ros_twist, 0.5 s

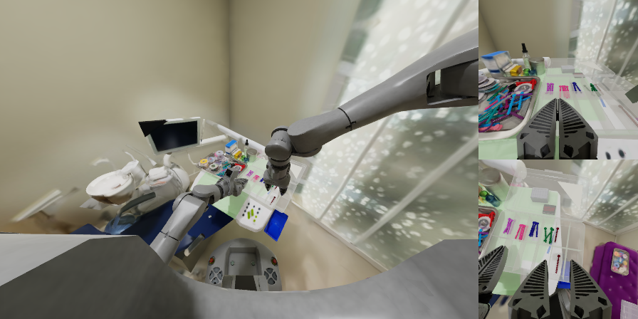R 214 -146 79, 28 -16 -95, -43 -90 2, 56. L 323 -8 34, 72 -52 -47, -58 -81 1, 2. Base. Camera -222 25 586, 81 1 -59, 1 -100 0

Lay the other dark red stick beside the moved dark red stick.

right_twist: {linear: {x: 0.044, y: -0.018, z: -0.003}, angular: {x: -0.02, y: 0.16, z: 0.67}}
right_gripper: {position: 0.062}
left_twist: {linear: {x: 0.000, y: 0.000, z: 0.000}, angular: {x: 0.00, y: 0.00, z: 0.00}}
left_gripper: {position: 0.000}
cmd_vel: {linear: {x: 0.000, y: 0.000}, angular: {z: 0.000}}
